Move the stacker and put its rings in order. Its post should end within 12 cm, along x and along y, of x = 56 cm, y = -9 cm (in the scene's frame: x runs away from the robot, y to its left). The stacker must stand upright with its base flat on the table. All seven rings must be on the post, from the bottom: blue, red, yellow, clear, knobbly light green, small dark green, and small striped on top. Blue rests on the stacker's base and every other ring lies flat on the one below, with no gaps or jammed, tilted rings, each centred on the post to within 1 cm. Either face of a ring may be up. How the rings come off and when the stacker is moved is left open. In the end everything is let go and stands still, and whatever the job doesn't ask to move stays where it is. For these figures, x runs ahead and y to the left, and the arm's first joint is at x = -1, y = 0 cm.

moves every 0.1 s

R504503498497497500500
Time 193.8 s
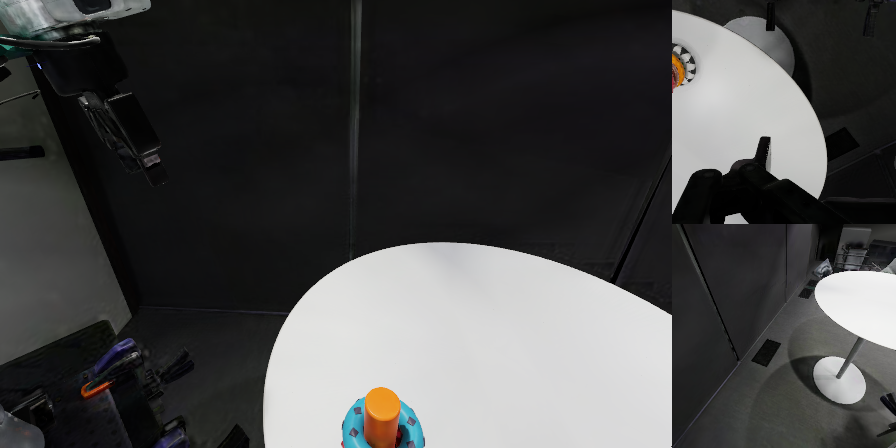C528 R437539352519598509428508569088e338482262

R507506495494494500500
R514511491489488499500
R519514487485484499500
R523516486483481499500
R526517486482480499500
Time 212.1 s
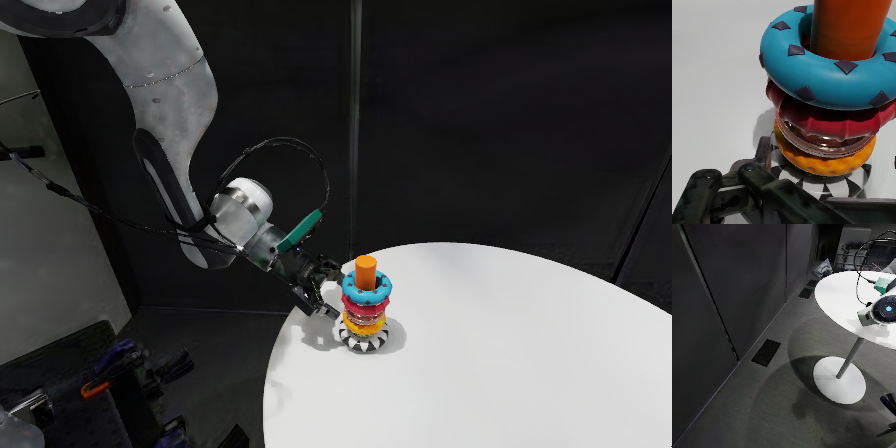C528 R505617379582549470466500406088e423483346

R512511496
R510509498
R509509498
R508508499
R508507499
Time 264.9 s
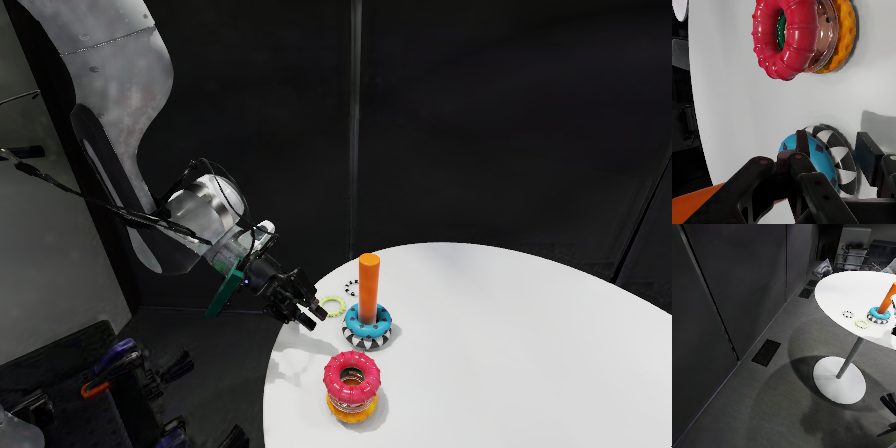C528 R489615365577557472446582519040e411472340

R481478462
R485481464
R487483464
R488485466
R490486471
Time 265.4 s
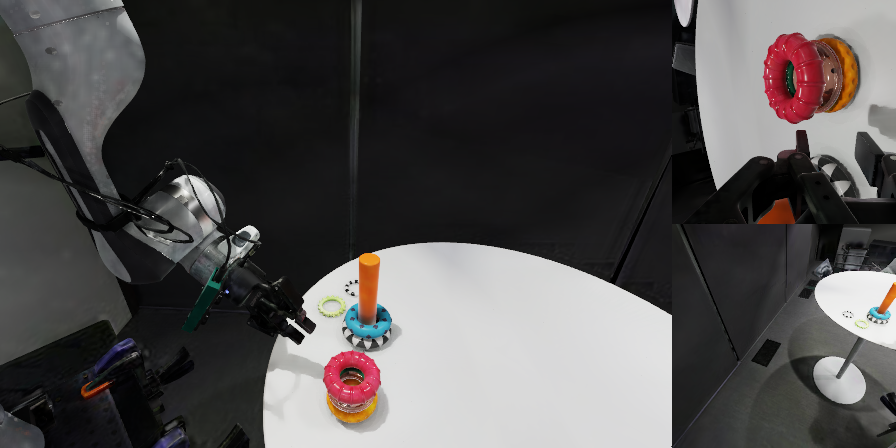C528 R485612354577557472447582519040e408467333

R495489477
R499492482
R502495485
R503497487
R504498488
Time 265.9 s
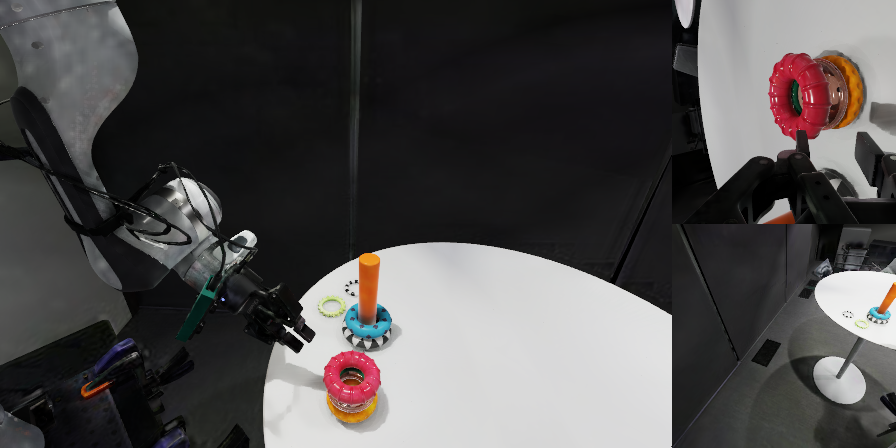C528 R485611350578556472447583519040e407466331

R504499488
R503500490
R501500491
R500500493
R499500494
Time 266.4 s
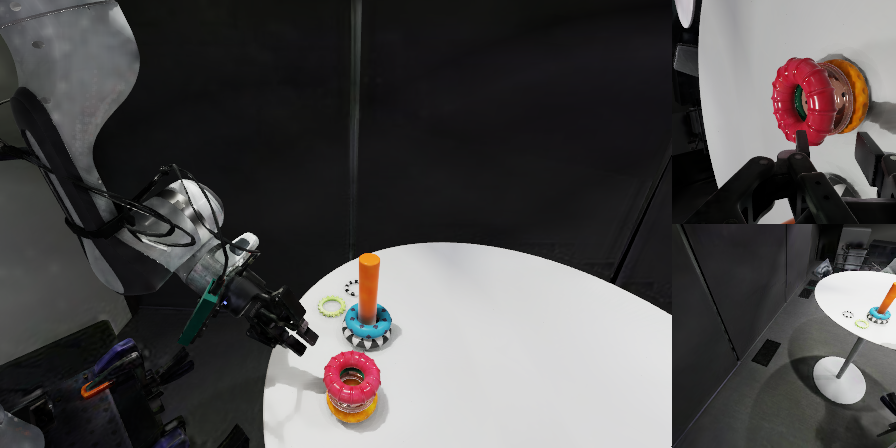C528 R486611348578556472447583519040e408466330

R499500494
R499500494
R499499495
R499498497
R499498500
R499497502
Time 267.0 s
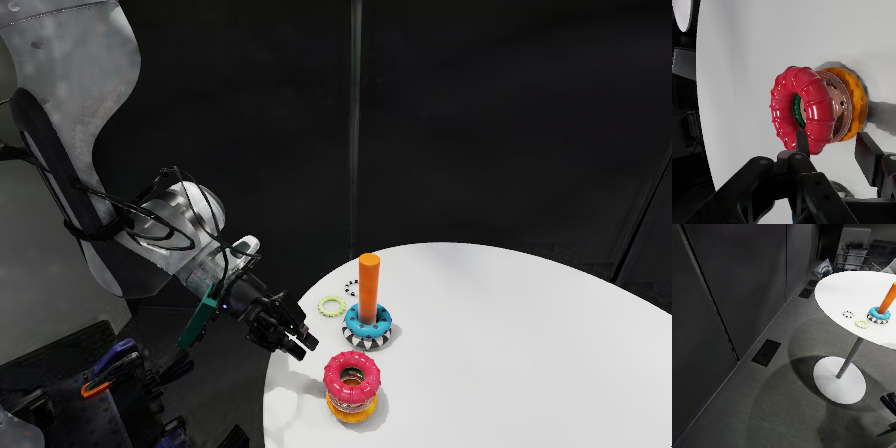C528 R486612346577557471446582520040e408466330

R499497502
R499497501
R500497500
R500497499
R500497499
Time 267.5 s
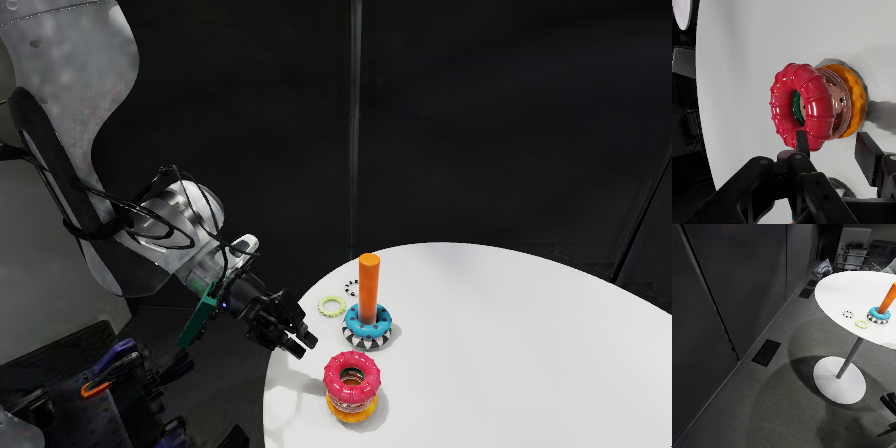C528 R486612347577557472446582520040e408466329

R500498499
hold
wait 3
R507505497
R514509494
R519513493
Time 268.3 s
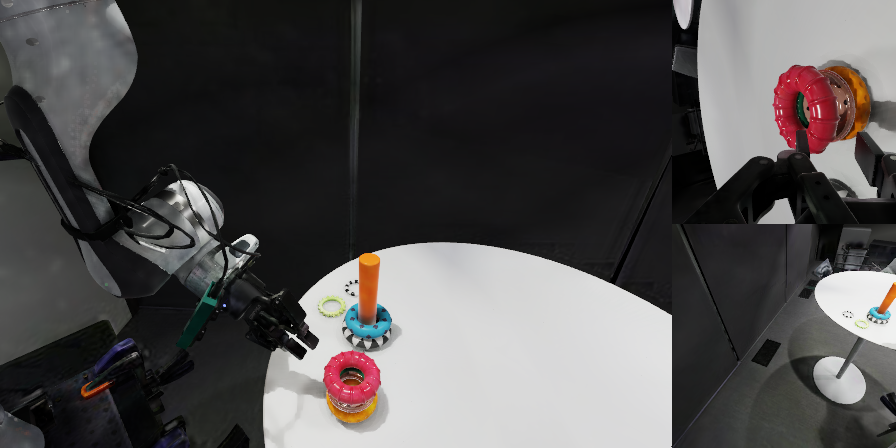C528 R487611346577557472446582519040e408466329

R522518492
R522521494
R520523496
R519523498
R518523499502502501500
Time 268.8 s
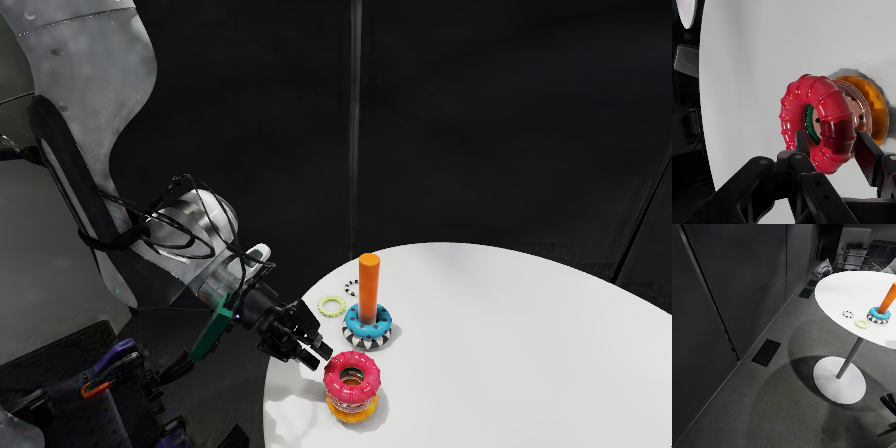C528 R493614343578556472447583517040e413468330

R514520500502502501500
R511517502503502501500
R507514503
R506512503
R505511502
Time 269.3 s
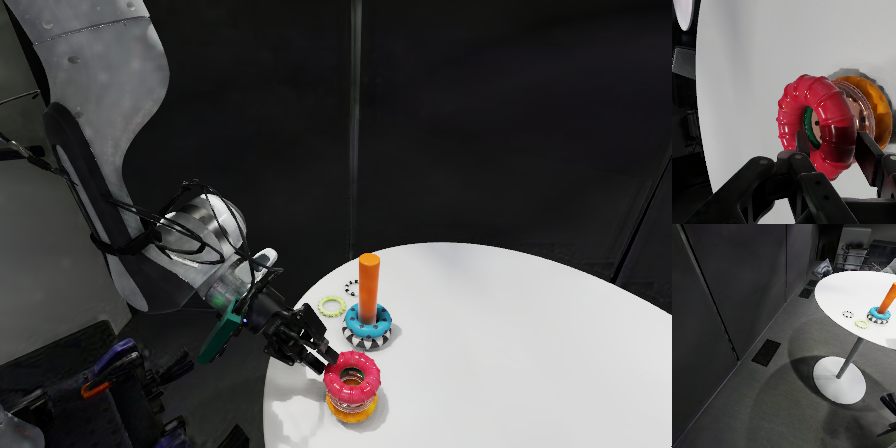C528 R495616342577557471446582518040e415470331

R505511502
R504510502
R503508502
R502505502500500500474
R500502502500500499474
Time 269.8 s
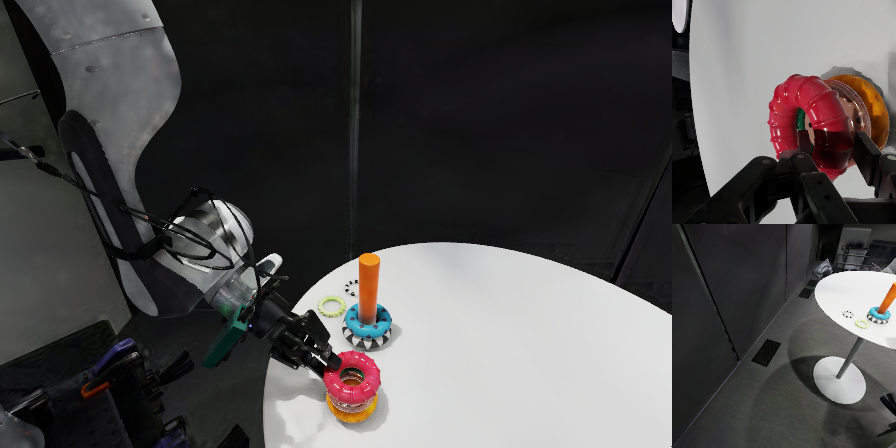C528 R496619342576558471446582520032e417471333

R499499502500499499477
R499498501500499499487
R498498501499499500487
R498498500499500500487
R498498499
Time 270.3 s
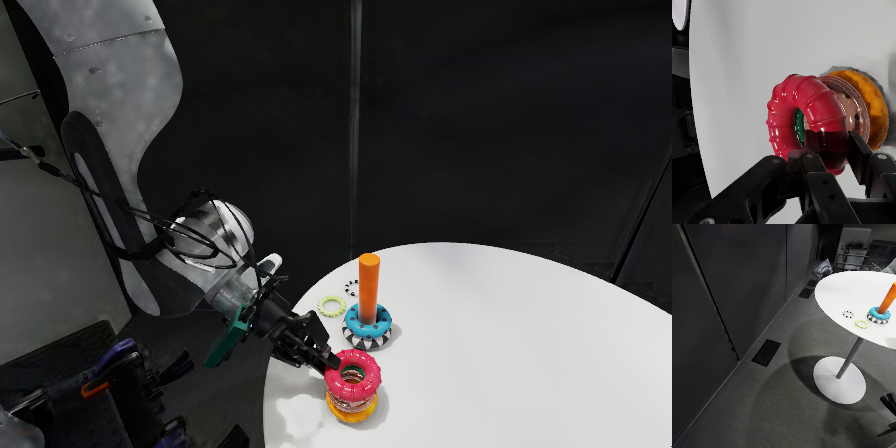C528 R496619343577558472446582520027e417471333

R499498498
R499498498
R499498498
R499487498
R499476498
R498455498
R497437498
R495423498
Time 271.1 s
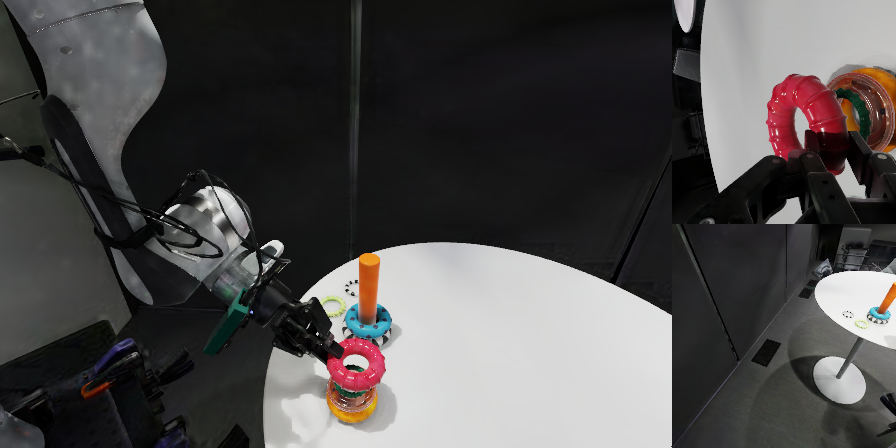C528 R498610344577557471447582519027e412467328

R493416498
R493415503
R494417508
R497434519
R499451529
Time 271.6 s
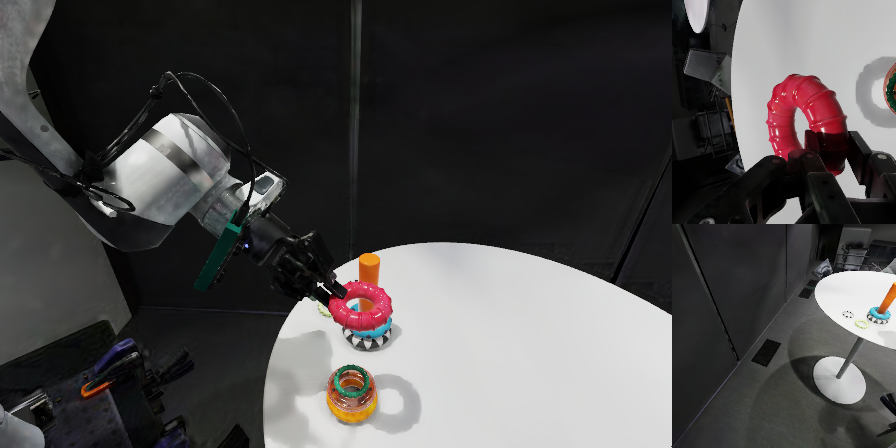C528 R499582348577557471447582521027e395458312

R501466535
R506480541
R511488545
R514494546
R516500547497501500490
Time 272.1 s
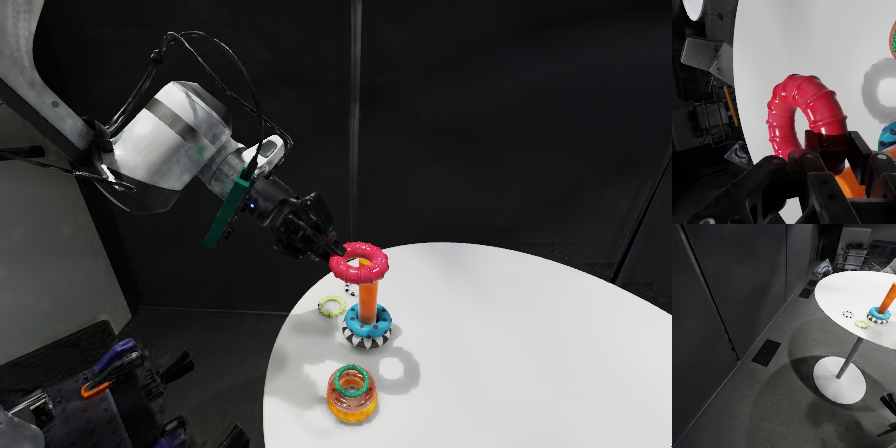C528 R499575363577558474446581522027e393458313

R517503545497501500490
R517504541497501500490
R514504530497501500490
R512505524497502500490
R510506520497502500490
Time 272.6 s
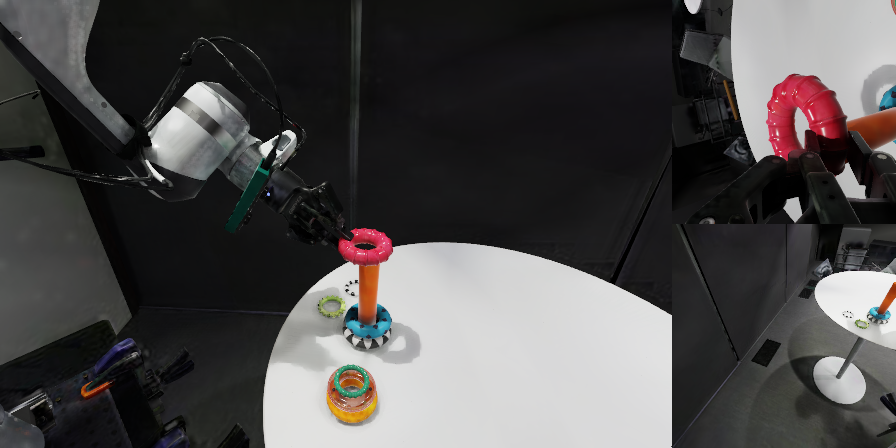C528 R502576375577558474446581521027e398461321

R509506518497502500490
R507505515497501500490
R506506512497501500490
R505507510
R505507509
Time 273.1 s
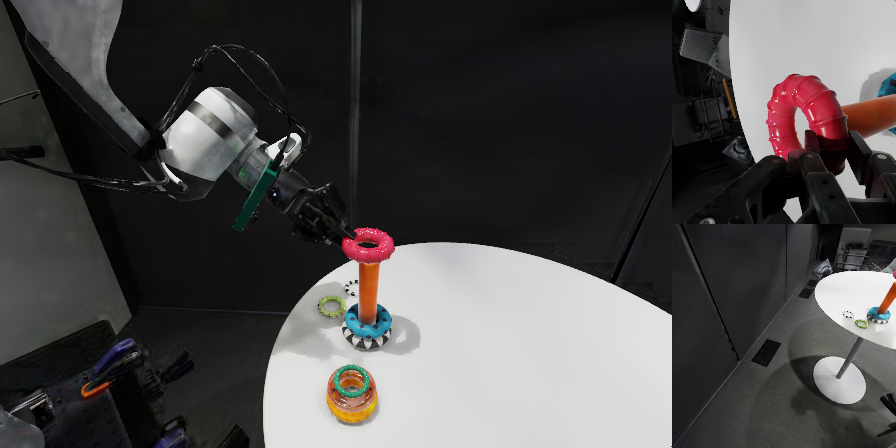C528 R504579379577558474446582520027e401462325

R504508508
R504508508
R504507507
R503504506
R503502505
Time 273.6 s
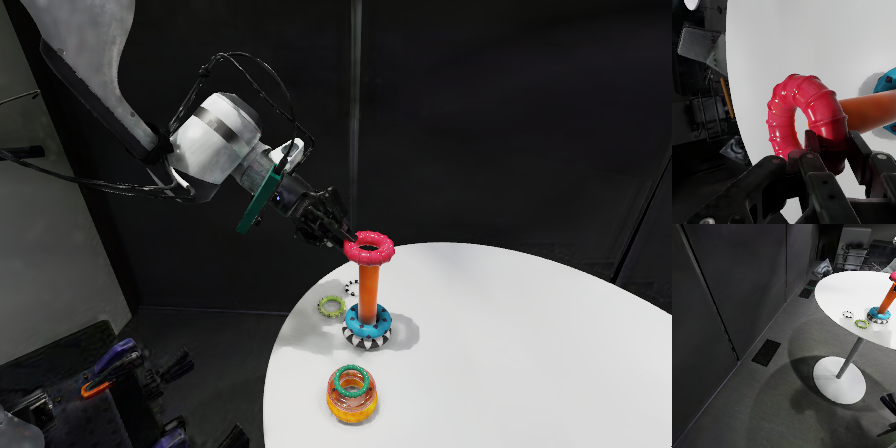C528 R504581381577558473445581519027e403464328

R502501504
R502500503
R502500502
R501501502
R501501502
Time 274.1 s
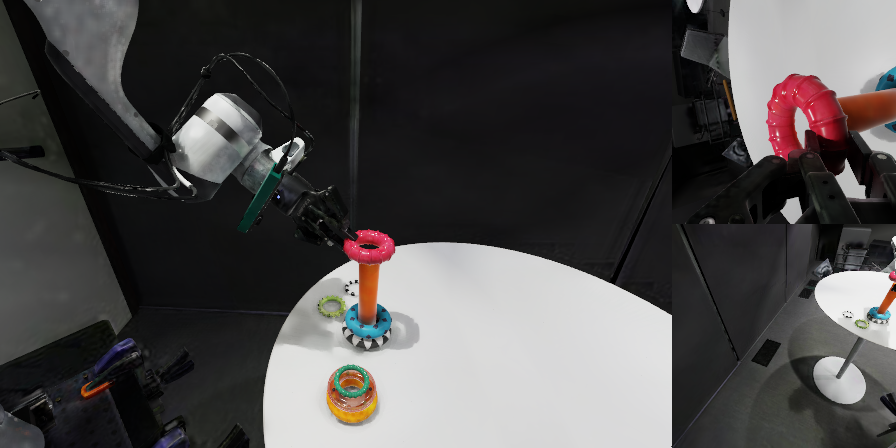C528 R505581382577557472446582519027e403464329

hold
hold
R501500498
R501500498
R501500498
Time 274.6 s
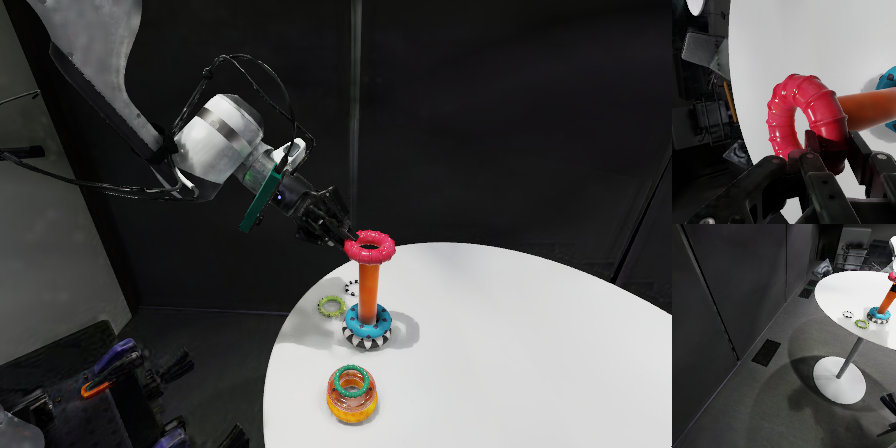C528 R505581382577557471447582520027e404464329

hold
hold
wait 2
R500504499
R501508498
R501515498
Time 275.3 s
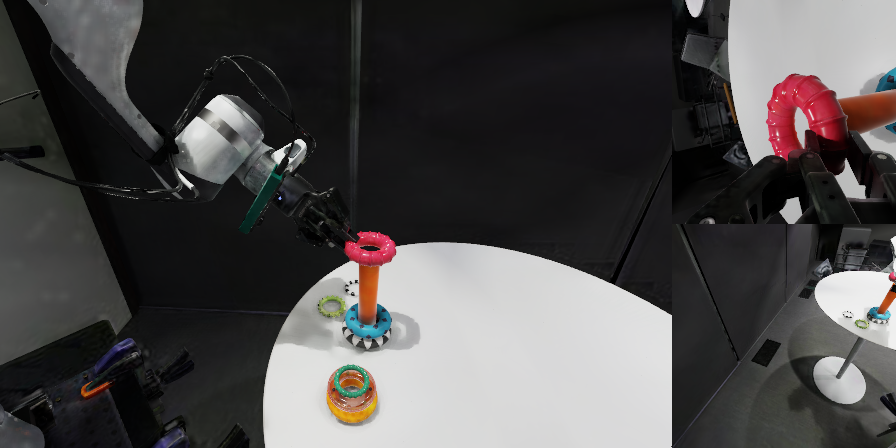C528 R505582381577557471447582520027e404465330

R501521499
R502529501
R503534502
R504542504
R505548506
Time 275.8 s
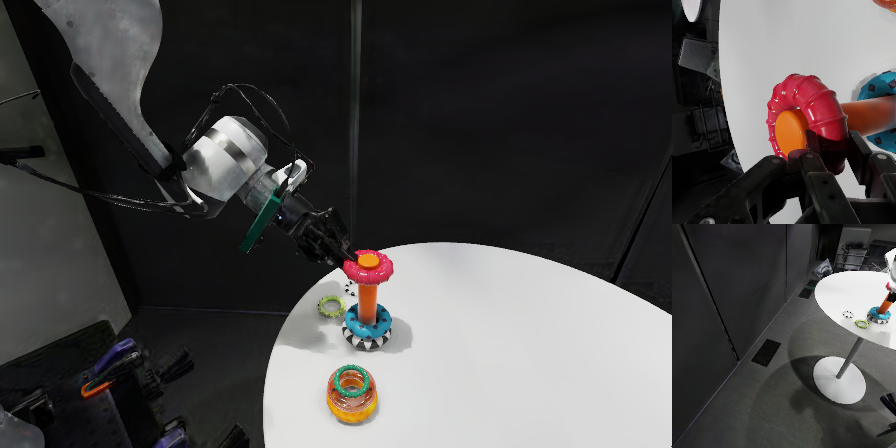C528 R504592380576557469447582520027e408468334

R506546507
R506548507
R507549508
R506545508
R506543507
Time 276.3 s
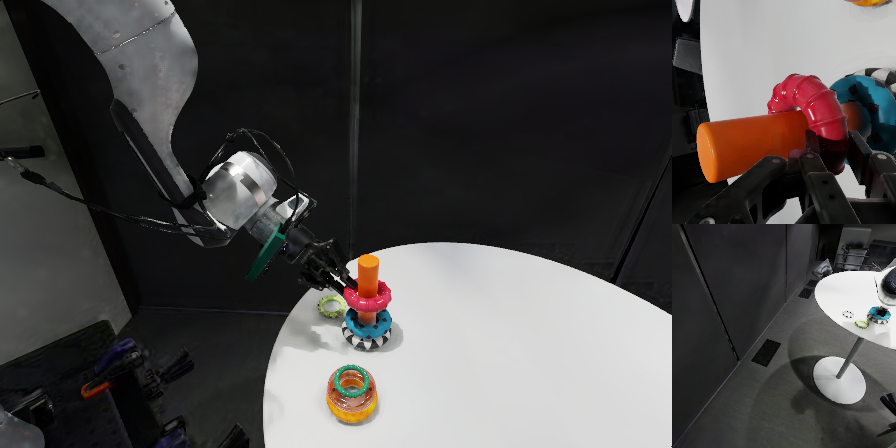C528 R505609380576557469447582520027e415476343

R506541507
R506529507
R505518506
R505508506
R504502505501497500490
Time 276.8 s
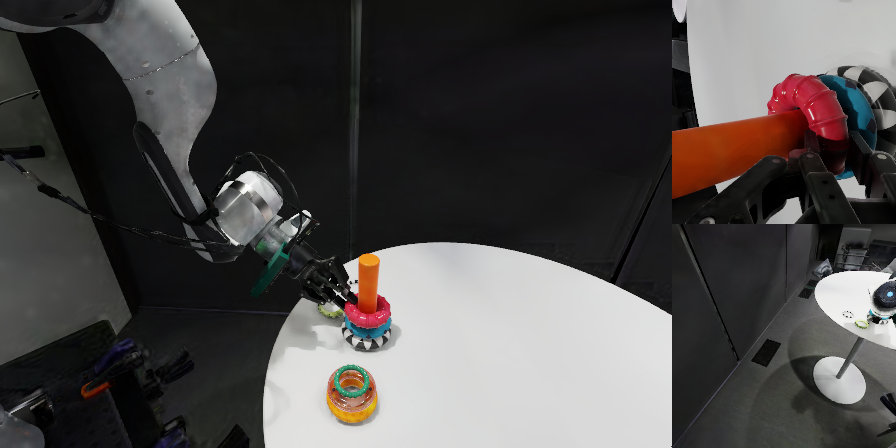C528 R505618381576557469447582520027e419481347

R504501505501497500514
R503501504501497500512
R503501502501498500512
R502501501
R492494500
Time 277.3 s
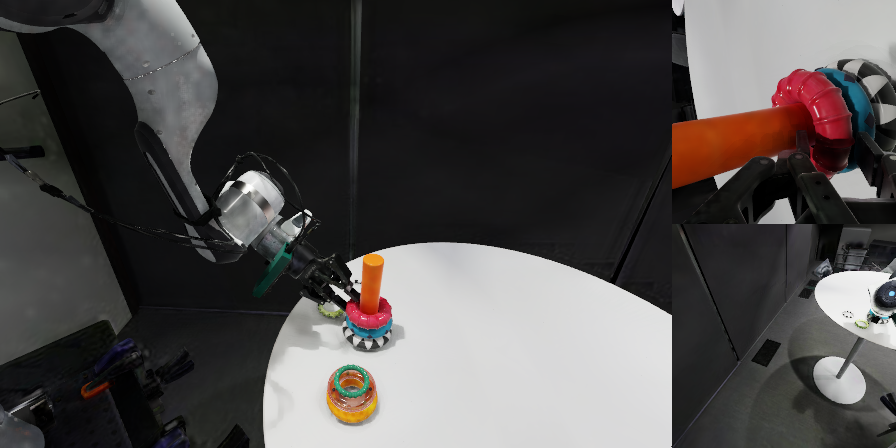C528 R506618382577558471446582520039e419481347

R482487501
R476484496497497501500
R472481489493496502500
R475482484487493504540
R480483481482489505540
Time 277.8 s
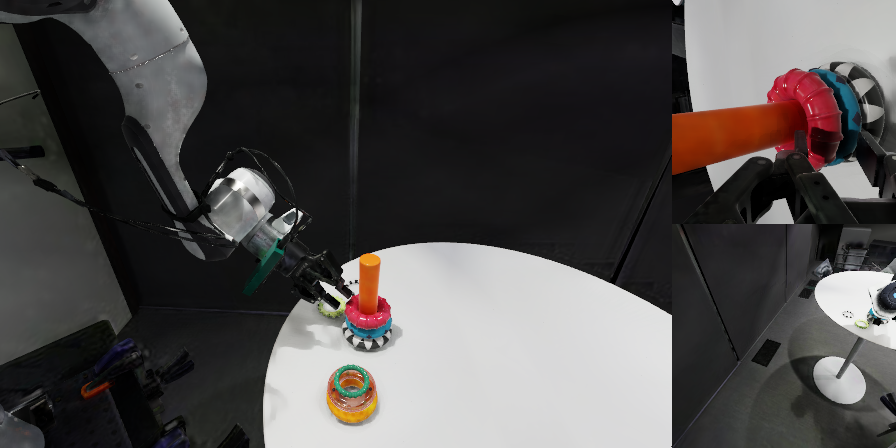C528 R501616382577558473443581513046e417479347

R485484478478487506537
R487486476476486506528
R488486473475485506519
R489486471475485505509
R489486470475485505500
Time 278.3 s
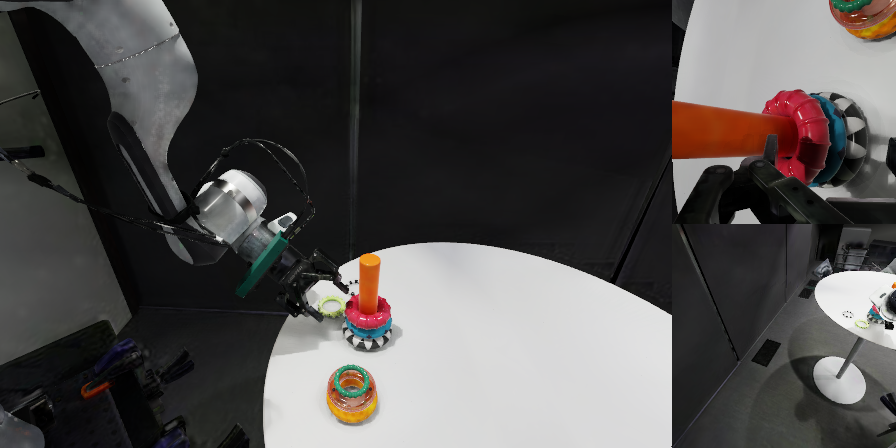C528 R498616376577557471437575482079e415477344

R489486469475485505500
R489485469474485506500
R489485469474485506500
R489484470475484505500
R489484470475484505500
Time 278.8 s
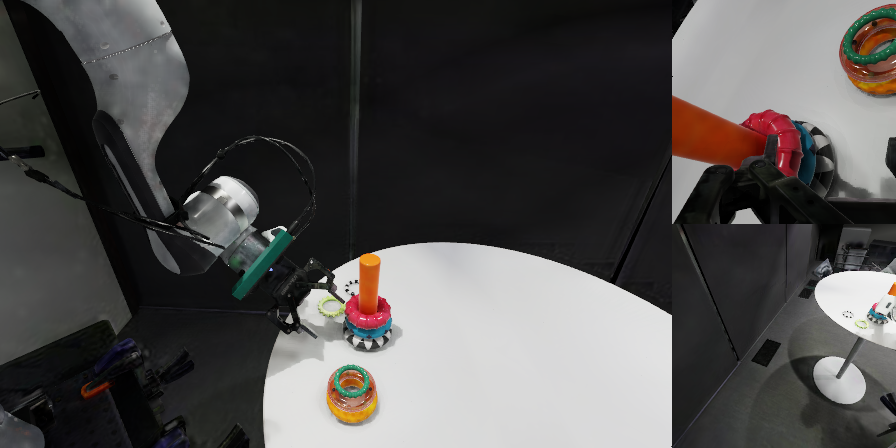C528 R496616367577556470438560450079e414475342

R489485470475484505500
R489484470475485505500
R489484471475485505500
R490484471475485505500
R491484473476484505500
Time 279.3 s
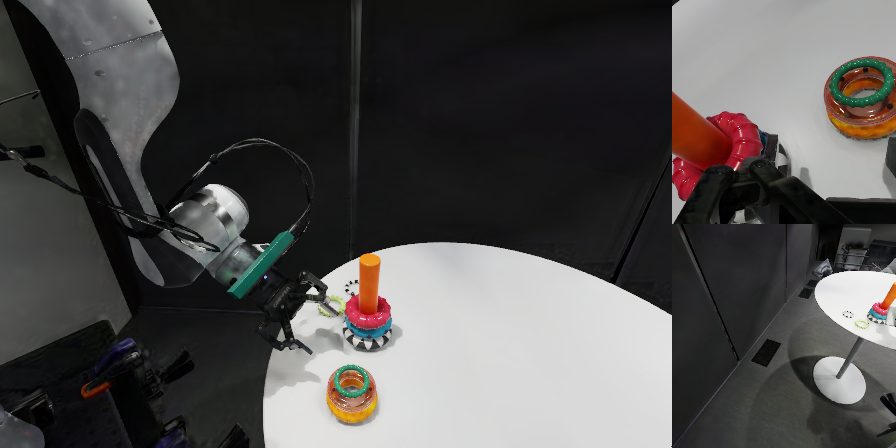C528 R493616357579554470446537424079e413473340

R492484475476484505500
R493485478476484505500
R494485481475485505500
R497487479477486504500
R499488477481488503500
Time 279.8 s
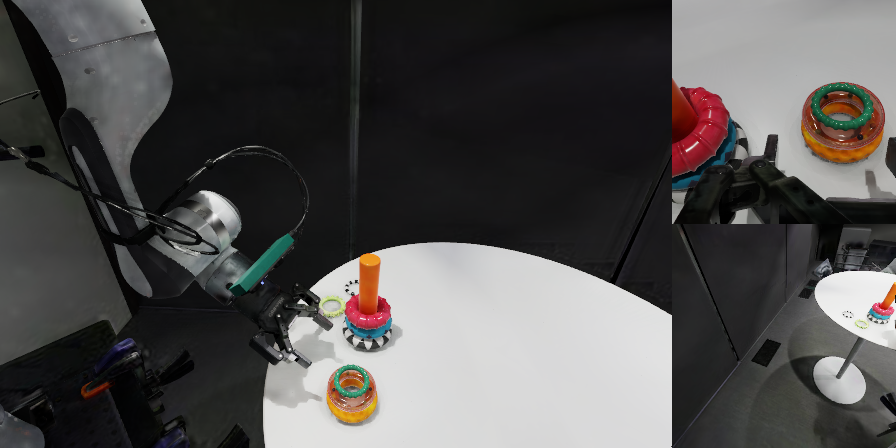C528 R492616351580552471460510409079e413472338

R499489479485491502500
R502490481490495501500
R504491486494497500500
R505491488496498499500
R505493489497499499500
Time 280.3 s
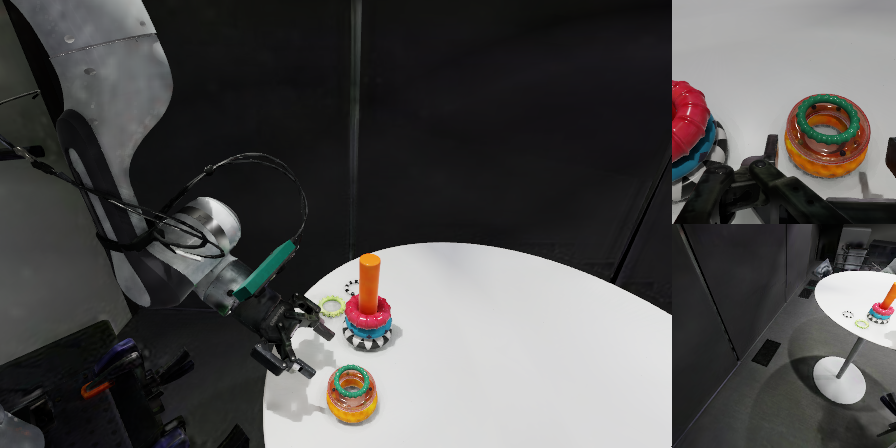C528 R494616346581551471465502406079e413472338

R505495488497500499500
R506497488
R506499489
R504499491
R503498493
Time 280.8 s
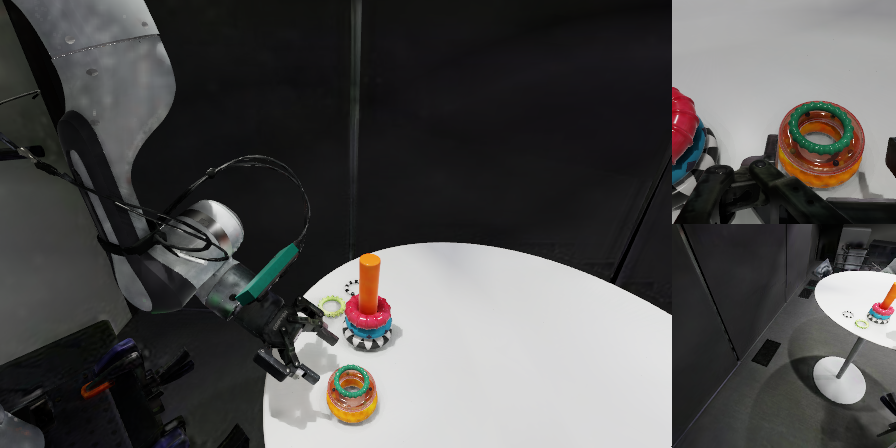C528 R495616344581551471465501406079e414472337

R502498496
R502497497
R502497497
R502497497
R502497497
R502497497
R501497499
R500498500
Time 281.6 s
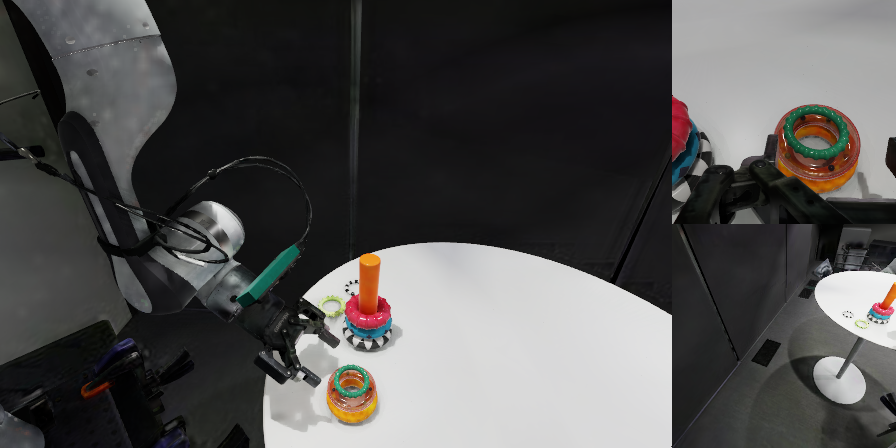C528 R496616343581550470465500406079e415472337

R500498501
R499499501
hold
hold
hold
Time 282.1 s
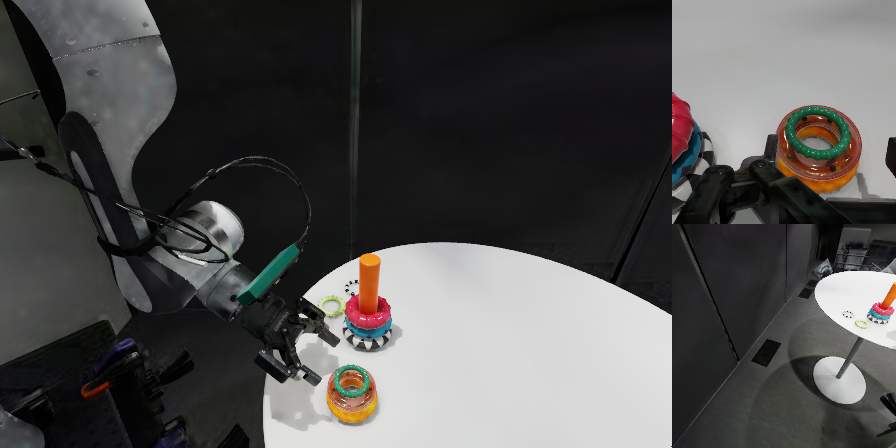C528 R496616343581550470465500406079e415472337

hold
R506503498
R513507497
R519511496
R522515496
R521517496
R519518497
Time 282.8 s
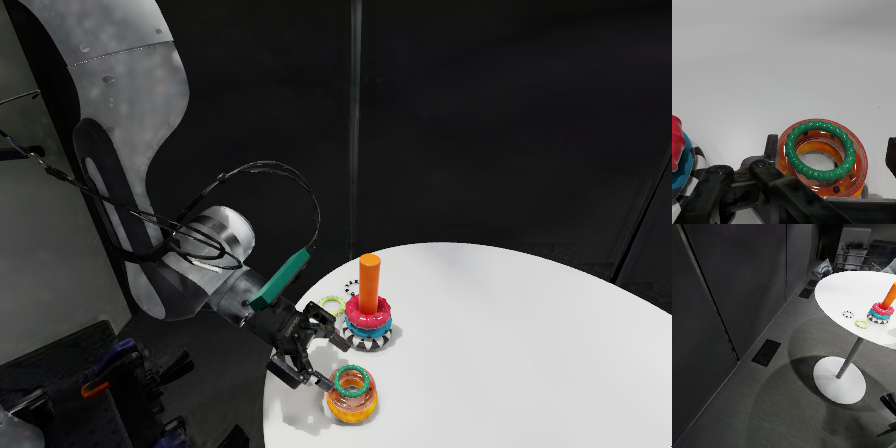C528 R502617341582549469465499406079e418474337

R517518497
R516518497
R512515498
R508513500503500502500
R504511501503500502500
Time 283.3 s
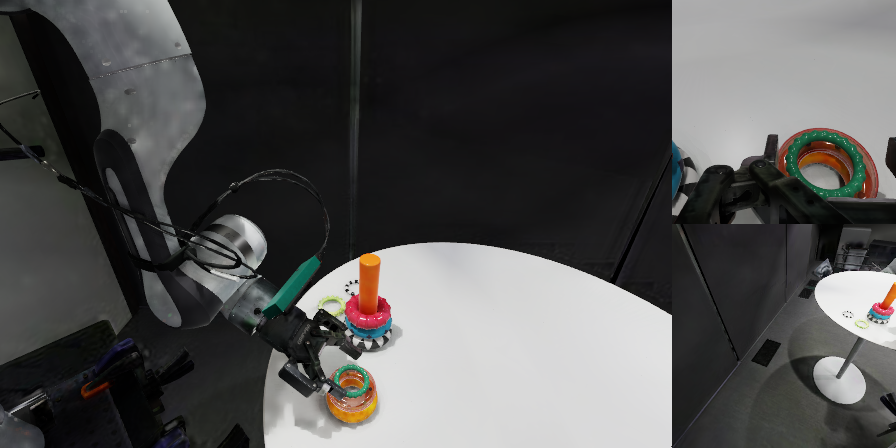C528 R506620340582548469466498406079e421477339

R502510502504500502500
R501509502504501502500
R501509501504501502500
R502507501
R501505501
